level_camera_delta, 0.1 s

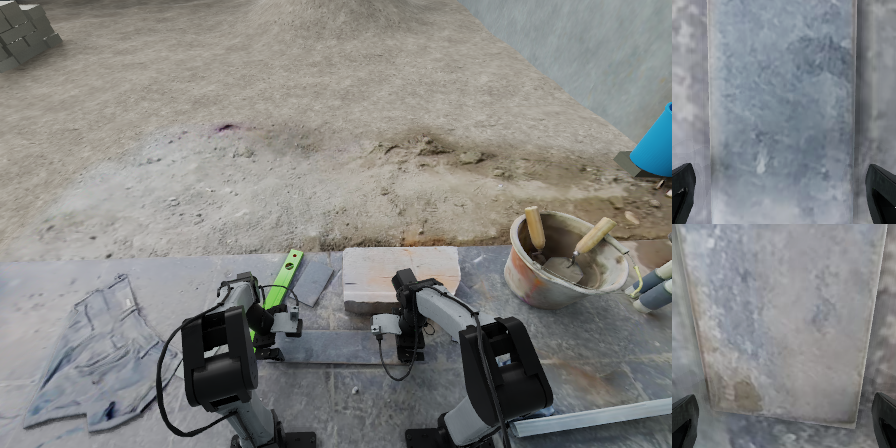R 169 836 282, -9 99 -12, 2 12 99, 98. L -166 835 290, 40 91 -12, -3 -11 -99, 98. Camera 868, -1 75 66, 100 2 0

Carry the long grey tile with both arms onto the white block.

R499511499500500500501 L501513498499499500501
